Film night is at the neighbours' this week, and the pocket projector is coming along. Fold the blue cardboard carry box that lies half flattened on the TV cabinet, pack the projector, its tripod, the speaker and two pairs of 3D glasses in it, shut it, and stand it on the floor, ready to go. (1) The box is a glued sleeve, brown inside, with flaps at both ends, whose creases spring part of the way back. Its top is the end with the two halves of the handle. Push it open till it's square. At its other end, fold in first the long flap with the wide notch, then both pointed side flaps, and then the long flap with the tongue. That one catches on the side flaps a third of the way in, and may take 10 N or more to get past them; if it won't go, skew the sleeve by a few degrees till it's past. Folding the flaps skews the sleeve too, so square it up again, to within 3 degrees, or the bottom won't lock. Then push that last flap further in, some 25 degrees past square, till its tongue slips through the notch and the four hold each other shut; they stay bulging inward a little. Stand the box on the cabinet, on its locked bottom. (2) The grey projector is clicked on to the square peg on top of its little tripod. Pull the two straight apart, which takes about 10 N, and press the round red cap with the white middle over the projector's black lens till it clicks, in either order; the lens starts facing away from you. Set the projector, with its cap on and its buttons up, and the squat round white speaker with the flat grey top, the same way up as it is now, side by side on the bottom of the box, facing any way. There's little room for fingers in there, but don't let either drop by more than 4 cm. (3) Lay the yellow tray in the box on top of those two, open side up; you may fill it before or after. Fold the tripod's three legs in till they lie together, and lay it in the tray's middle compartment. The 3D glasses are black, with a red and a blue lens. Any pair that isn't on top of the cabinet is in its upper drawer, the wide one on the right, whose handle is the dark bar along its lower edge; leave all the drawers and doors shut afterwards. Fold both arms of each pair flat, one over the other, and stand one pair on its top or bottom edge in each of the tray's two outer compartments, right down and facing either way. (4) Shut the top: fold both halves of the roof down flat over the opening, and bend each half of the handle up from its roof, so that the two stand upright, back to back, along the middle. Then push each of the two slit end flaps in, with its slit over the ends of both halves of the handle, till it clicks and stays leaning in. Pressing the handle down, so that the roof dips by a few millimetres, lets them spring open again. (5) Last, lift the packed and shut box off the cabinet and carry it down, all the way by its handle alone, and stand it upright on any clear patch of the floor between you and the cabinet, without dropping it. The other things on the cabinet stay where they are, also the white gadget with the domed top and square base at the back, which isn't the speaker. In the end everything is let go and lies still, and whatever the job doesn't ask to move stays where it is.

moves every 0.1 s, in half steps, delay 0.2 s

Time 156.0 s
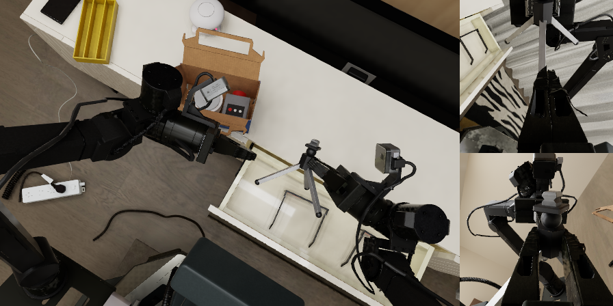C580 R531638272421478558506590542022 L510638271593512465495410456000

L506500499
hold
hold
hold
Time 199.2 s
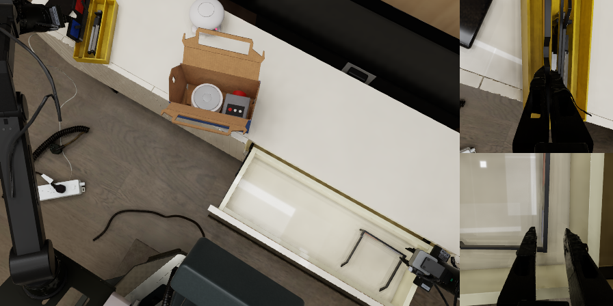C580 R612729224459584536554490584026 L396700374537579548592463490005

R477532516 L499526494
R479528511 L489514497498498504496
R482528513 L481504500
R482530513 L480500503
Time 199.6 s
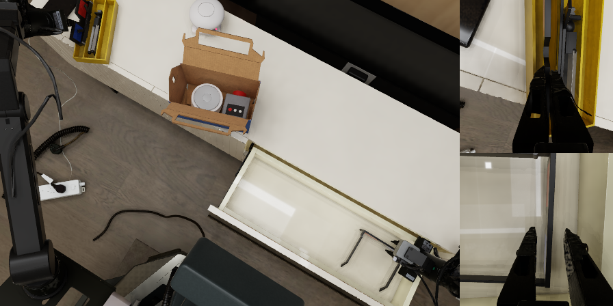C580 R607735228458584534553493584026 L396704373537580548592463490005

R484520508 L484500501
R490510504 L488502500500500512496
R497502502 L494500499501500521496
L499500498502500522496
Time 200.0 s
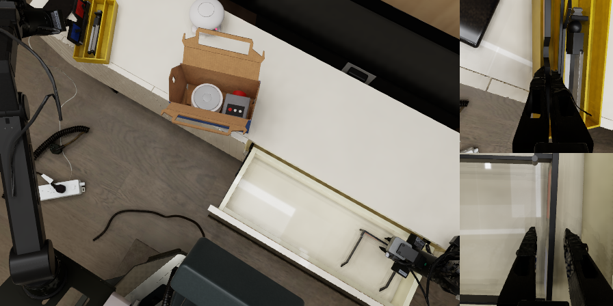C580 R605740229458584534553493584026 L394705374535581547593465491005

L508494498502502522496
L508498498502502522496
L508502498502502522496
L508506498502502522496
